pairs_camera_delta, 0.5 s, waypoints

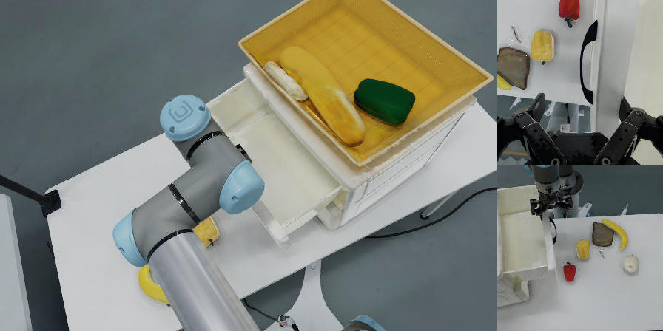R -54 44 830, 15 40 90, 83 -55 10, 88. Camera 1053, -15 -39 -91

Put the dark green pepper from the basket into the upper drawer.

position x=+5 y=-26 z=-40 rotation rx=-0.1 ry=+0.0 rz=+0.0
